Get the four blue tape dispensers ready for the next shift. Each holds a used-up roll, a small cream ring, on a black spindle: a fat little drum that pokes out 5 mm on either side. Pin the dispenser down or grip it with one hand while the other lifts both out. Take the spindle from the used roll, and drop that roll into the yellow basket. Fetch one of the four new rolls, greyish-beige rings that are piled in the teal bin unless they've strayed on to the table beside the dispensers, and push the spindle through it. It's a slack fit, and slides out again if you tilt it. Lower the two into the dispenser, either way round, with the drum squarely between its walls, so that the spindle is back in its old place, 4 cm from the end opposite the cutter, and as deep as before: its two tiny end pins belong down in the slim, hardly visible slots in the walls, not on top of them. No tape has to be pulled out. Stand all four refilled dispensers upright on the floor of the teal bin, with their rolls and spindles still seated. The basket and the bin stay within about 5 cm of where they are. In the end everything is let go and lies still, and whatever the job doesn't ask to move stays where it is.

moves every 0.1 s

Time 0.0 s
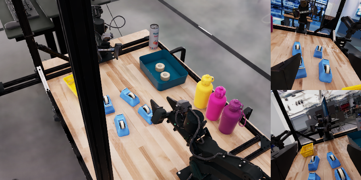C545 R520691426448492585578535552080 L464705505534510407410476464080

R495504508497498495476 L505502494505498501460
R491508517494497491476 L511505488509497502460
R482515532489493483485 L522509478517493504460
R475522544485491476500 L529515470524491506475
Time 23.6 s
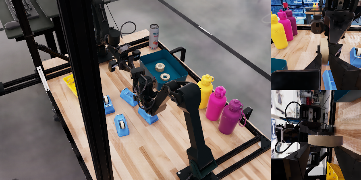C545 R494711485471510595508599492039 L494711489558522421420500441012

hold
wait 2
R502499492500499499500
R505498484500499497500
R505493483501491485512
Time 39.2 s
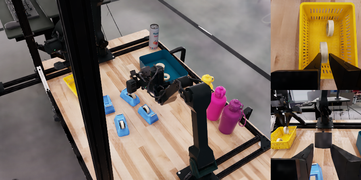C545 R493712485440523577579505561025 L419730506526590466422499438020

R499499500505496491490 L501501500500500500516
R500499500502499497490 L501501501
hold
hold
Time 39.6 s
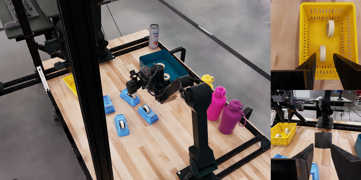C545 R493712485439524576578499563025 L420731506526590466422499438028

hold
L512498501501500500537
L523496502502500501537
L543491504504500502525
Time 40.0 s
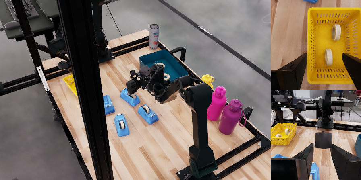C545 R493712485439524576578499563025 L426729506525591468422500437062

L557488505505501503506
L566487506506501504500
L566487506505500504500
L567487507505500504500
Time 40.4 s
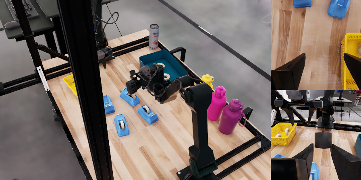C545 R493712485439524576578499563025 L449725508521594475422501438065

L567487507506501504500
L568490507506501504500
L568492508506500504500
L568495510506500504500
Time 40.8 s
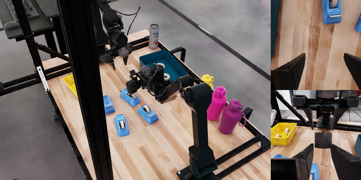C545 R493712485439524576578499563025 L479720511514598484422501437065

L568497511505500503500
L568501511505500504500
L567503511506501504500
L567505513506501504500
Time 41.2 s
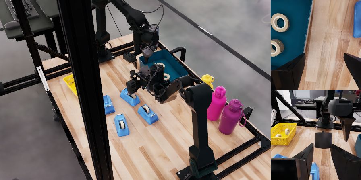C545 R493712485439524576578499563025 L506721515508599492422501438065

L567506513505500504500
L566508514505500503500
L565509513505500503500
L547524509504500503500
